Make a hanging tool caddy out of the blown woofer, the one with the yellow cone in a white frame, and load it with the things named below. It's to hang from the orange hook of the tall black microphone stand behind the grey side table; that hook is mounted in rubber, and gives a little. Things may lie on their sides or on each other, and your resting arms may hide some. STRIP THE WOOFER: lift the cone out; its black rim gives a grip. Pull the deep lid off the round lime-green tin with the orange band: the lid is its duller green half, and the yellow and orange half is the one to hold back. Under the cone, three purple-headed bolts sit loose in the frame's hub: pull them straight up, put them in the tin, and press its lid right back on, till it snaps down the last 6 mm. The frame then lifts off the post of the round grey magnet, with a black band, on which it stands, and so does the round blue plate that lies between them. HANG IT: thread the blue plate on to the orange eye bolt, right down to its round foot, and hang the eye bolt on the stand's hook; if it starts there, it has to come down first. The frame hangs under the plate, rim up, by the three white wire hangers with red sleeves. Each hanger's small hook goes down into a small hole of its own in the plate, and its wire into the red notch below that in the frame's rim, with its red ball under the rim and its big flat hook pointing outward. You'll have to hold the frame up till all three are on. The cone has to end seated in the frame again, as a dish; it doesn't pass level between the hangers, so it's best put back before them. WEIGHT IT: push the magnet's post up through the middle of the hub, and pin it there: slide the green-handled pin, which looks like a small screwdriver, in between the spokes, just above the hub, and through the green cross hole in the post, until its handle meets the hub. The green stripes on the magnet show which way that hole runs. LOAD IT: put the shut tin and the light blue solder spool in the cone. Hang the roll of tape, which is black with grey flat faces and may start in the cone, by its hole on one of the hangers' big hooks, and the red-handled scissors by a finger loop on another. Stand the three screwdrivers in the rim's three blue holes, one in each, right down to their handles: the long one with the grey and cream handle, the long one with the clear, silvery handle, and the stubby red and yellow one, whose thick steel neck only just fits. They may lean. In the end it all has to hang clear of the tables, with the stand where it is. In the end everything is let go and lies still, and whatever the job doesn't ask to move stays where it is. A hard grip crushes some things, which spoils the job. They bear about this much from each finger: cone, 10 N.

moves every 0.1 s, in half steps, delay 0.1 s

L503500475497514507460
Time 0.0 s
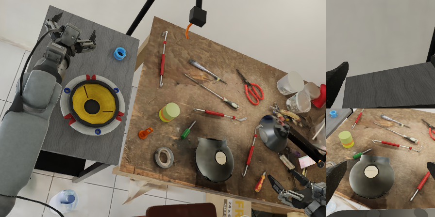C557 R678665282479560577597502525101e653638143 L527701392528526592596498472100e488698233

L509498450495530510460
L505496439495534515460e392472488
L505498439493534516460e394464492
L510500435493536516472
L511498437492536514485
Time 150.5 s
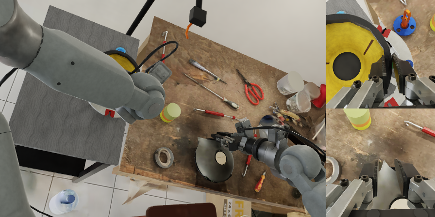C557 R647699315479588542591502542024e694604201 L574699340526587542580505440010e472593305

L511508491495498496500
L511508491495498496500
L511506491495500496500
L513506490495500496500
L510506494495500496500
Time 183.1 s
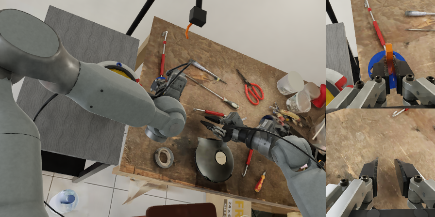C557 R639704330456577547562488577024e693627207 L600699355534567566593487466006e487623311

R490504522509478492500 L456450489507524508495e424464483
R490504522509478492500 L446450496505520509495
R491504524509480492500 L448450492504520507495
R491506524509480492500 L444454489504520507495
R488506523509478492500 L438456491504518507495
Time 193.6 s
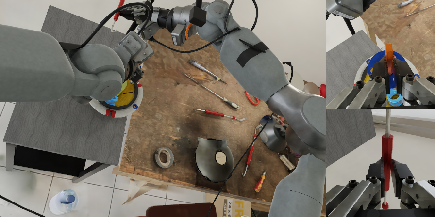C557 R550681393433564538441423524012e644607292 L564673347548571551574499432006e443593285

R491502494475514525490
R494502494476512526490
R499506491474512527490
R504506491473512526490
R505504490473510526490
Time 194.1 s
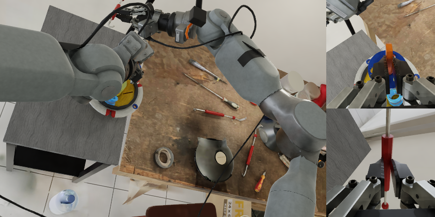C557 R547681391423555533463421549012e645615292 L564673347548571551574499432006e443593285

R506504491476510526490
R511506491476510526490
R512508488474508527490
R513506487474508527490e512554486
R515506486474510527490e515558482
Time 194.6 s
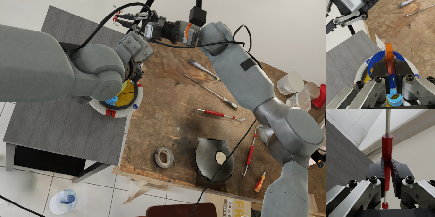C557 R549681388414543527486428569012e647624290 L564673347548571551574499432006e443593285

R515504486474510530490
R512506486475506529490
R514508484478506530490
R516508483477508531490
R515512479477506531490
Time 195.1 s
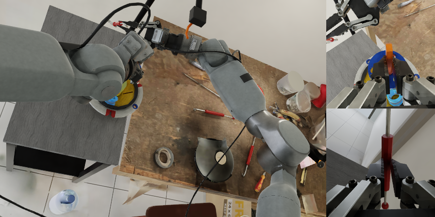C557 R552682384406524525508445583012e650637285 L564673347548571551574499432006e443593285

R515512479479506531490e501566471
R514514477480506533490e499572468
R514512477479506534490
R509516473482504532490
R504516472484504528490
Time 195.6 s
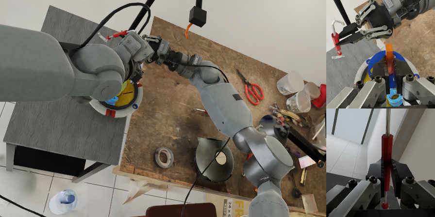C557 R555684378404501527525467591012e650651279 L564673347548571551574499432006e443593285

R501516478486504520490
R497512480490502515490e492544475
R501506486494502513490e490542476
R500504488494502513490
R498504489495500510490
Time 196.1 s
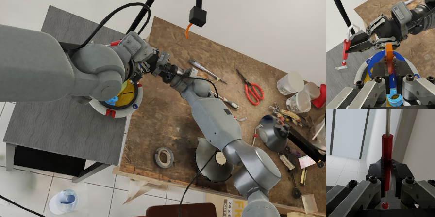C557 R556687373405489529531480593012e649661273 L564673347548571551574499432006e443593285

R498504492495500508490
R498506492497502507490
R499508491497502507490e490530480
R498506489495500508490e488532480
R501500497497502507490
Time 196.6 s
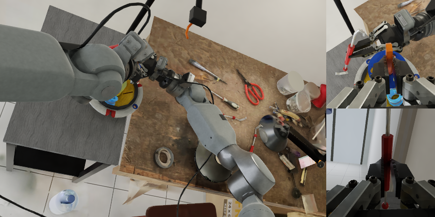C557 R556688370406484530532485594012e647665270 L564673347548571551574499432006e443593285

hold
hold
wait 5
R492500486
R483500475
R478502464
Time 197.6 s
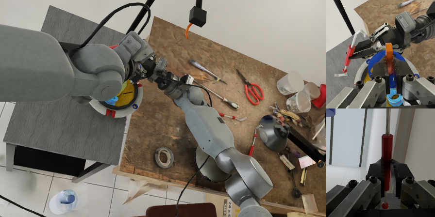C557 R555688369407483531534487593012e648668267 L564673347548571551574499432006e443593285

R477502462
R485502476e500520477
R486500478e495524477
R490496483
R488498480
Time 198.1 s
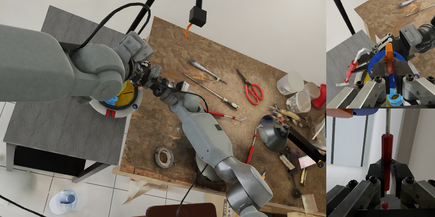C557 R551689363406483531533487593012e650671262 L564673347548571551574499432006e443593285

R493500488
R494502490
R494504490e493516485
R493504488e491520482
R495498491
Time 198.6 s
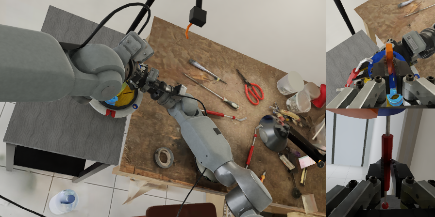C557 R549689359406483531533486593012e651673259 L564673347548571551574499432006e443593285

R493496492
R493498492
R495502491
R499504494e493512488
Re492512491
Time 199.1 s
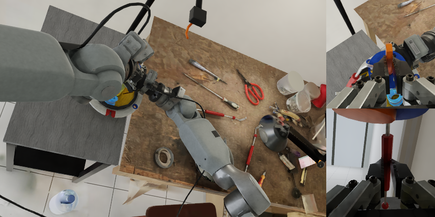C557 R548689358406483531533486593012e650675257 L564673347548571551574499432006e443593285

hold
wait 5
R500502500
R502506499
R502512499
R503516501
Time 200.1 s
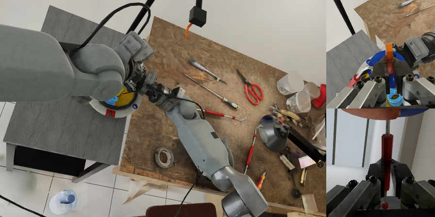C557 R547689357406483530533487593012e649676256 L564673347548571551574499432006e443593285

R503518501499502498490e487514489
R504518500e488516488
R506512499498502497490
R506510499496500493490
R506506499495500491490
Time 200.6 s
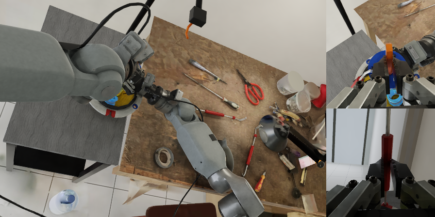C557 R548693357406485531533487593012e648678254 L564673347548571551574499432006e443593285

R506504499495500491490
R505502497496500493490
R505502497496500493490e507502489
R502504496496500493490e505502490
R506500499495500496490
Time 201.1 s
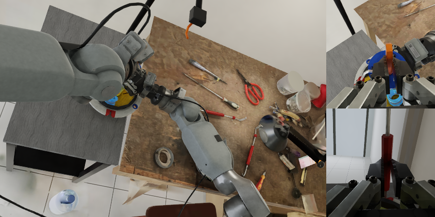C557 R549695356405493532532489594012e651677253 L564673347548571551574499432006e443593285

R504502500498500497514
R503500501500500500512
R502500499500500500510
hold
hold
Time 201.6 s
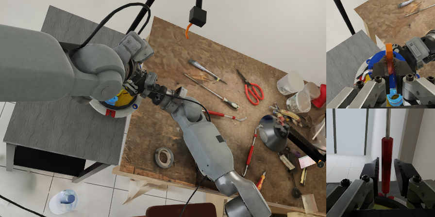C557 R549694356405495531532490594023e652677252 L564673347548571551574499432006e443593285

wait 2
R516502495
R527502491
R530504491
R516500495
R513498494
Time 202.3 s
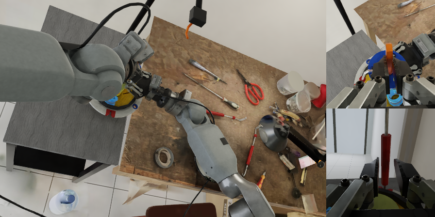C557 R554695355405496532532490594023e655676250 L564673347548571551574499432006e443593285

R515498493
R516500495
R511500495
R511498495
R511500495
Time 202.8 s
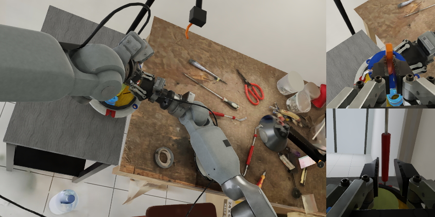C557 R557695353405496532532490594023e656675249 L564673347548571551574499432006e443593285

R510498497
R510498497
R508498498
hold
hold
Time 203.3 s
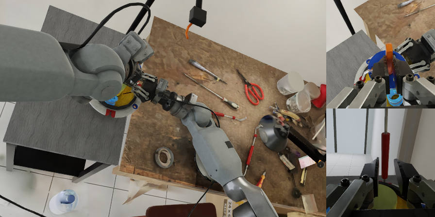C557 R559695353405496532532490594023e658675248 L564673347548571551574499432006e443593285

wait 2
R528496497505496490500
R559492492513492478500
R561488500513494478500
R555492497509492480500
R559500490509490476500
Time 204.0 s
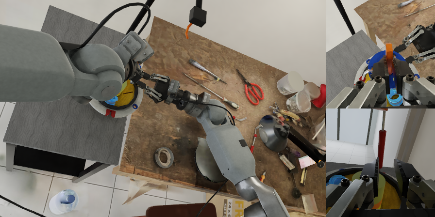C557 R569694351404506527525480595023e664669247 L564673347548571551574499432006e443593285

R563502497509494476500
R562502495507494477500
R562508486506490475500
R560506491507492477500
R560506494507494477500e530456503
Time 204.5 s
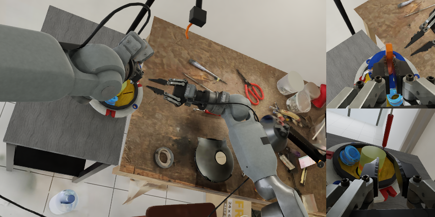C557 R584696348405525520513470595023e672660247 L564673347548571551574499432006e443593285

R565510488507492473500e532450502
R557508489504492476500
R553504491506492475500
R560510487506488471500
R550502493505492478500
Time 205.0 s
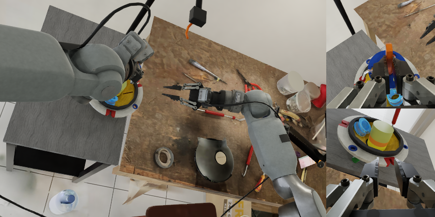C557 R599699345412545515498464593023e678651247 L564673347548571551574499432006e443593285

R549502496505492478500
R562510486506488471500
R546500495505492481500e518458503
R545500494504492479500e516454504
R561512484502488468500
